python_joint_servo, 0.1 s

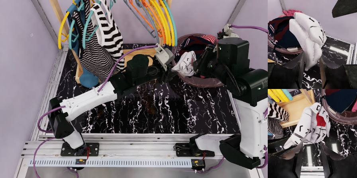R joints 23 72 120 -81 15 29, 236 -232 434, 85 9 -52, -8 -95 -30, 36. L joints -60 94 90 0 6 0, 258 -156 372, 42 -90 -6, -91 -42 1, 30. Camera -178 5 950, 51 1 -86, 1 -100 -1
right.servo_j([0.401, 1.251, 2.087, -1.410, 0.259, 0.502])
right.gripper.move(0.036)
left.servo_j([-1.039, 1.637, 1.578, -0.005, 0.097, 0.001])
left.gripper.move(0.030)

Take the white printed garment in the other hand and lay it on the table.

right.servo_j([0.388, 1.255, 2.089, -1.412, 0.250, 0.494])
left.servo_j([-1.046, 1.634, 1.579, -0.005, 0.125, 0.010])
left.gripper.move(0.000)
